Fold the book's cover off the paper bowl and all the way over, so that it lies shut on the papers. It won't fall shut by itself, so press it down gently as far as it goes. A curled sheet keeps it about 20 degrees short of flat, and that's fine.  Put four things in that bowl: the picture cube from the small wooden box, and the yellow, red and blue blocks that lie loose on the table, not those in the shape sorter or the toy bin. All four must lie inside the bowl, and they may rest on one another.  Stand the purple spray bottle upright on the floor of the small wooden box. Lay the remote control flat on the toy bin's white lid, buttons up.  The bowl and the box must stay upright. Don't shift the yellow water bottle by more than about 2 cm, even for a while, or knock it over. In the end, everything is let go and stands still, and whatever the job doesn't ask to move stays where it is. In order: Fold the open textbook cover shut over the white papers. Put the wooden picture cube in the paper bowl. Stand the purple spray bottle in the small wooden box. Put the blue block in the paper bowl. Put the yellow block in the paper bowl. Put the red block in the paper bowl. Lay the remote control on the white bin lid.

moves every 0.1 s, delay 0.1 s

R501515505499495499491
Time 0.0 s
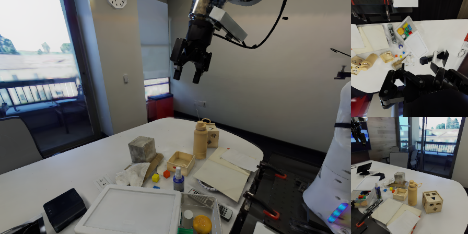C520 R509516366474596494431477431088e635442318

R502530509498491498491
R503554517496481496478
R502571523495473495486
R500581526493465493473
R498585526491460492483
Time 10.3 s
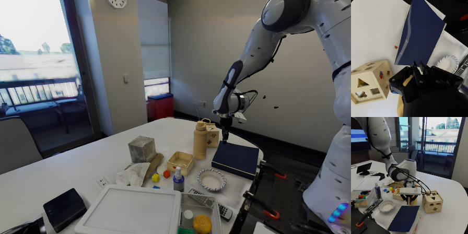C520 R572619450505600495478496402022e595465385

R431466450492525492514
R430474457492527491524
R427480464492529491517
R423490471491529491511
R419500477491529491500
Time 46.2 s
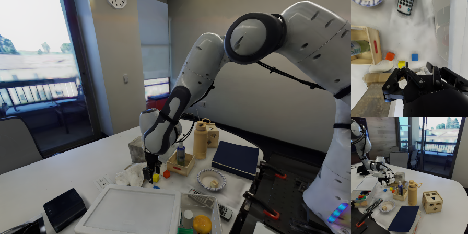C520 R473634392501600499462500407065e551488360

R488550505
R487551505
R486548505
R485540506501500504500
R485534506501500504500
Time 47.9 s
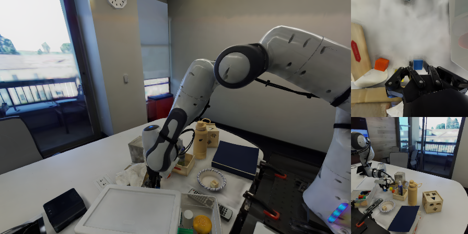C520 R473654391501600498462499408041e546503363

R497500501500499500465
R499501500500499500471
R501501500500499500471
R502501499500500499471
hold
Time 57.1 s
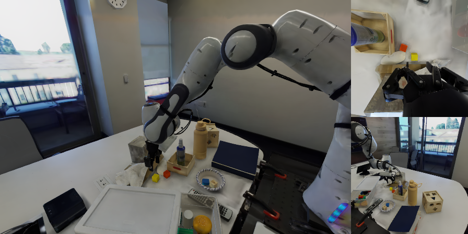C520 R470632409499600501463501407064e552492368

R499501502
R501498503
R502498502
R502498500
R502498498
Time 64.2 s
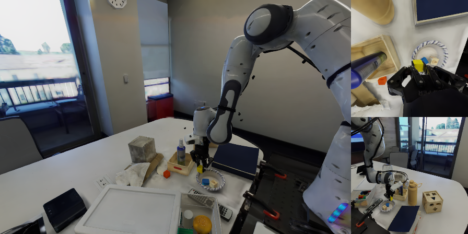C520 R536640413502600499578498437031e581476388

R537493492501493504490
R525494492501496504490
R511501496501498504490
R501507500501499504490
R496513500501499504490
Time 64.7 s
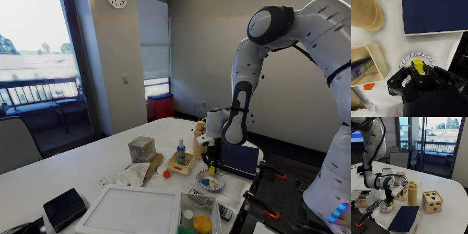C520 R550642413502600499582497444031e585476390

R494519499501499504490
R493521498501499504490
R492521498501499504490
R491518498502499504490
R491515499502499504490
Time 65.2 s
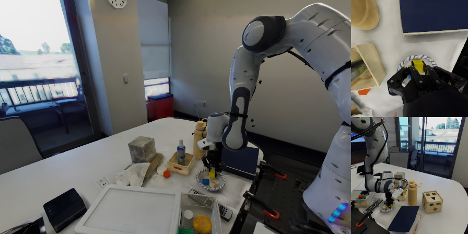C520 R550649412502600498583497444031e583481392

R494509497502500503490
R497504495502500503490
R497499496502501503490
R496498496501501503490
R496498496501502503490
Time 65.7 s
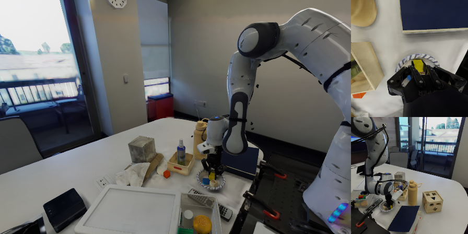C520 R550652412501600499584498445031e580485393

R496498496501502503490
R496498496501502503514
R496497496501502503511
R497498496501501503511
R498498496
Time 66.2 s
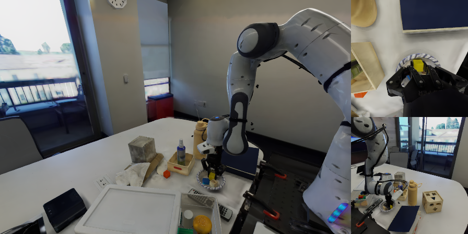C520 R550652412500600499583500445040e579485392

R500497497
R501497499
R501497500
R501497501
R500497501
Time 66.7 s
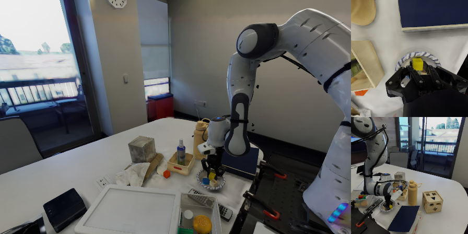C520 R549652411498600500583501444042e579485392

R500497501
R500497501
R500497501
R500498500
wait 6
R500486500
R500472500
R495460500500504500500
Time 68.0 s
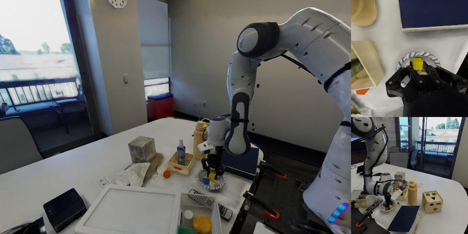C520 R549651411498600500583501444042e579484392

R490453500500508500500
R477453500500518501507
R466456500501527501507
R458462498501536502510
R453467496502540502500
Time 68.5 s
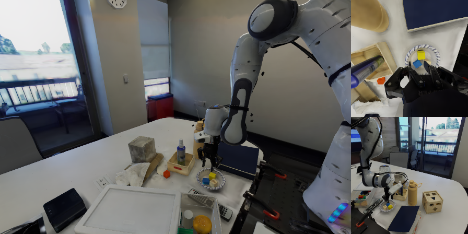C520 R541636412496600503572505430049e583472385

R452473495502543502508
R453478495502544502500
R455483499503544501507
R455487502503544501500
R453493504503545502500
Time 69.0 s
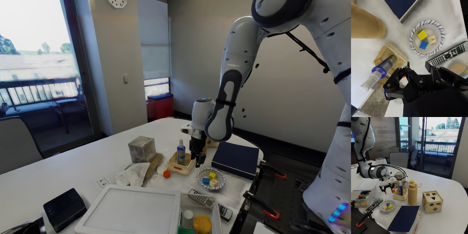C520 R525626409494599508531510405058e576466373

R451498504503545502500
R449505505504545502500
R447512507504544502500
R444519509503543502500
R443525512503541501500
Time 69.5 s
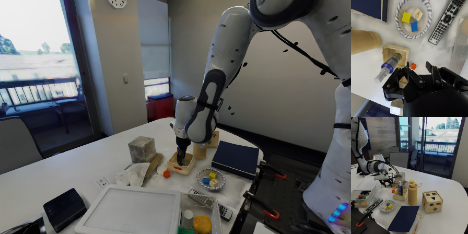C520 R507621408496599516475514404061e565467359

R447530515503536501500
R451533516503531500500
R460533515502523500500
R468533514502516500500
R479527512501510499500
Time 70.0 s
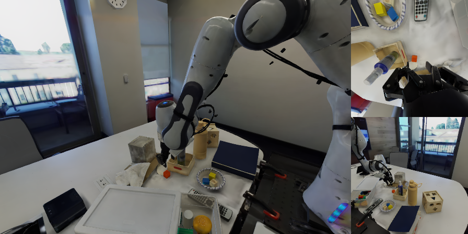C520 R489626410501598520435516426061e552478351

R487521509500506499500
R492516506499504499500
R494513503
R496512502
R497512501
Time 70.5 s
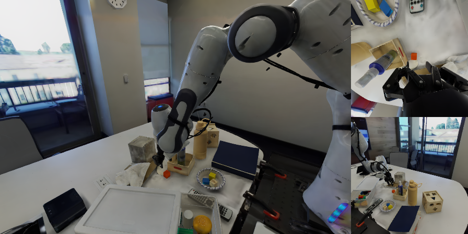C520 R485629412502598521431516430061e549483351

R497511501
R498509501
R498505501
hold
hold
